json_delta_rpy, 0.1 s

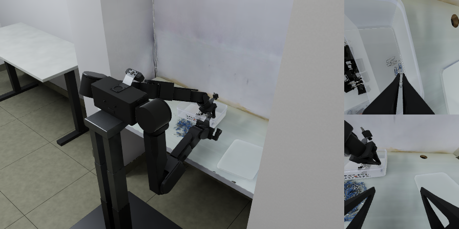R 443 -231 120, 93 0 -36, 0 -100 1, 99. L 621 -119 58, 35 -36 -87, -16 -93 32, 6. Camera -818 -1002 1214, 63 53 -56, 65 -76 0

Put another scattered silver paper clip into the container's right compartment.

{"left": {"position": {"x": -0.3, "y": -0.2, "z": -0.4}, "grip": 0.05}}
